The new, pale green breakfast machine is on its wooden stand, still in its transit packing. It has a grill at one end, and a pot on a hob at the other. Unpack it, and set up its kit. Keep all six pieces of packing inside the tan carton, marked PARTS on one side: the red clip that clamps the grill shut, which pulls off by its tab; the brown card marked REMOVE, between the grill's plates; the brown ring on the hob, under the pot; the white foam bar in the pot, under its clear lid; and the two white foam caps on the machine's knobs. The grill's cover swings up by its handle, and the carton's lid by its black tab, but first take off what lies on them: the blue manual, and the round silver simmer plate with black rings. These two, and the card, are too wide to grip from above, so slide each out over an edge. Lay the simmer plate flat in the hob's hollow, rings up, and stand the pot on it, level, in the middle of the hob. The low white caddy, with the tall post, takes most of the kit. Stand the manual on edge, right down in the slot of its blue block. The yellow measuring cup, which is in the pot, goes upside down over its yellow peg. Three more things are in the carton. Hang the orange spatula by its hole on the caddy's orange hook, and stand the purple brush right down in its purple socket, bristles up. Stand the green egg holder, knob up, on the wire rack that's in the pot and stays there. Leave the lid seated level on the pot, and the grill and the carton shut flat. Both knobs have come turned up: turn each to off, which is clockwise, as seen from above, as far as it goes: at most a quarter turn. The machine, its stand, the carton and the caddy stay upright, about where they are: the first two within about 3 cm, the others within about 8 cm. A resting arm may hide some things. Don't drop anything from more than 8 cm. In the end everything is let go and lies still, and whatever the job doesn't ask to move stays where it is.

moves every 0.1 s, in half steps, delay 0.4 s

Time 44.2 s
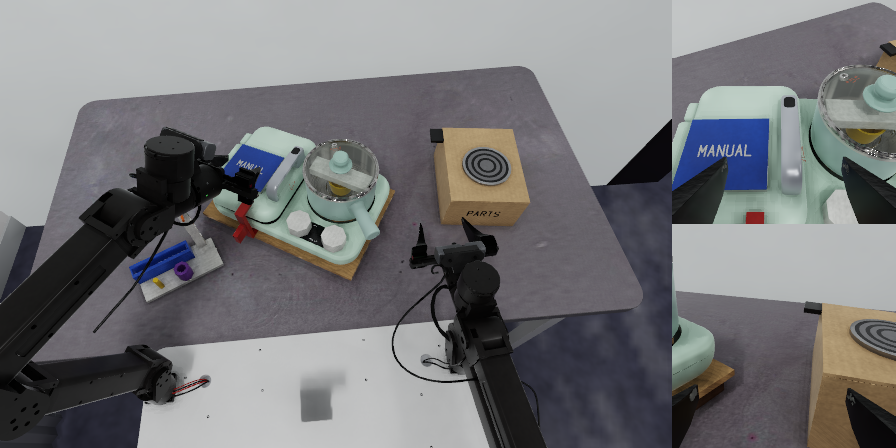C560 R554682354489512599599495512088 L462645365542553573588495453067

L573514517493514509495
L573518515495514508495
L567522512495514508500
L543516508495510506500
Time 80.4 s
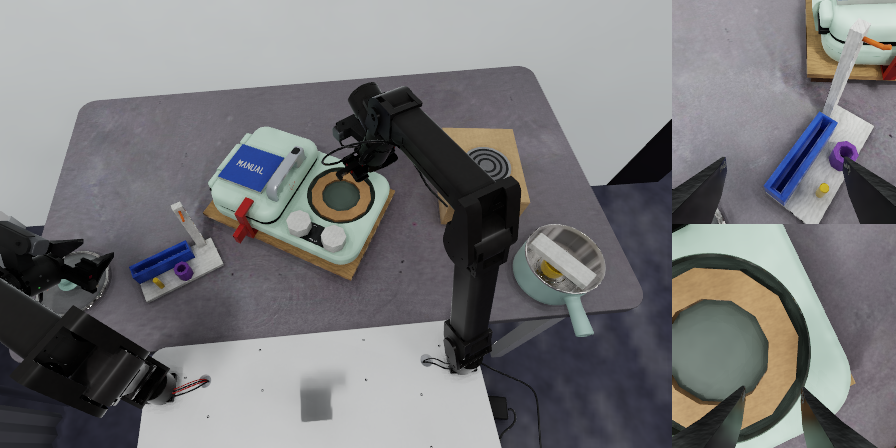C560 R514680384485597520582501557034 L387668331531562572592500461071

R504500504
R506500505
R506500505
R506502505
R506502505
R506500505
R506500505
R506502505
R505516509503502494500
R505530513503502494500
R503534514503504494500
R503522512503504494500
R503516510504502496500
R503516508
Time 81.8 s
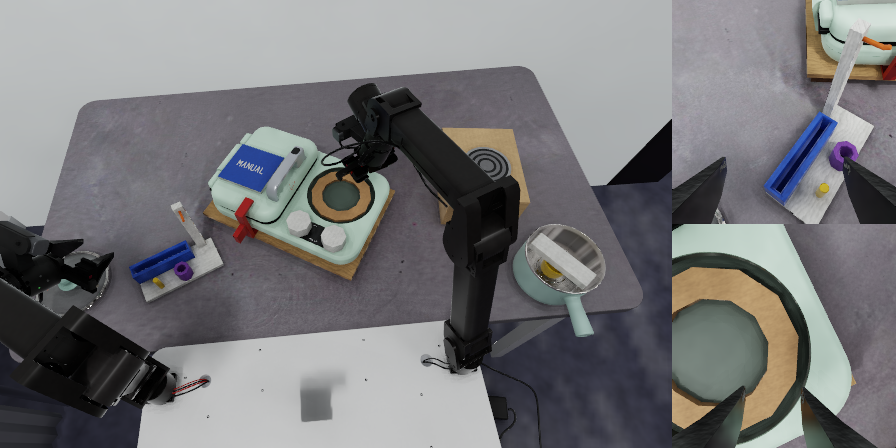C560 R514683384486597520582500557034 L387668331531562572592500461071

R501516510
R501514510
R503516510502502496500
R503518508
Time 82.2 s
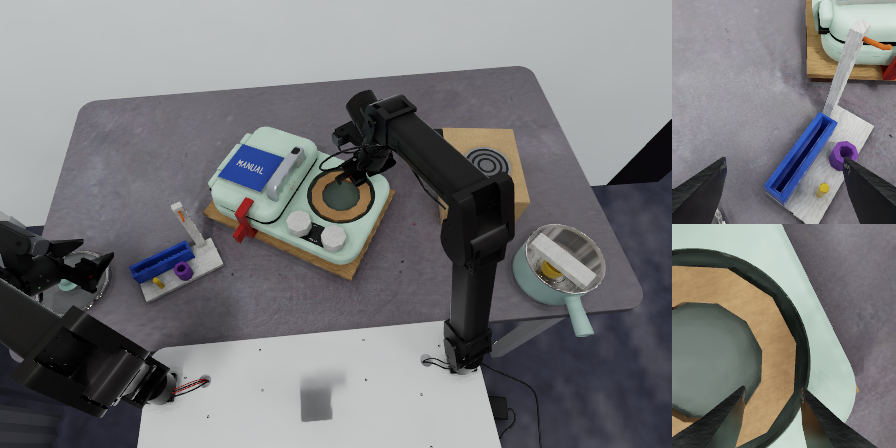C560 R514687385487597520583500556034 L387668331531562572592500461071

R503514508
R503508506
R503504506
R503504506
